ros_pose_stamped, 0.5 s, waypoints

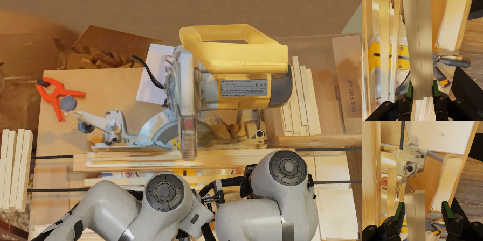R 331 -219 169, -2 4 -100, -99 -16 1, 64. L 316 -35 162, 2 -7 -100, -99 -12 -1, 33. Camera 182 -33 1290, 31 -2 -95, -6 -100 0
right_pose: {position: {x: 0.3312, y: -0.2189, z: 0.1693}, orientation: {x: -0.762, y: 0.647, z: 0.020, w: 0.007}}
right_gripper: {position: 0.0639}
left_pose: {position: {x: 0.3163, y: -0.0354, z: 0.1619}, orientation: {x: 0.748, y: -0.662, z: 0.029, w: 0.019}}
left_gripper: {position: 0.0331}

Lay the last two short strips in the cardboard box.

right_pose: {position: {x: 0.3293, y: -0.2131, z: 0.1619}, orientation: {x: -0.738, y: 0.674, z: 0.017, w: 0.015}}
right_gripper: {position: 0.0647}
left_pose: {position: {x: 0.3128, y: -0.0403, z: 0.1630}, orientation: {x: 0.739, y: -0.673, z: 0.029, w: 0.026}}
left_gripper: {position: 0.0004}
